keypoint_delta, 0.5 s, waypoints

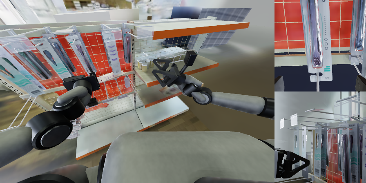R 76 173 314, -90 -41 15, 16 0 99, 89. L -243 220 308, -43 11 90, -90 -1 -43, 61. Base. Camera 1244, 0 72 69, 100 0 0

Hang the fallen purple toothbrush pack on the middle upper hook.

R500500500 L507500487495498498503499502 B500500500
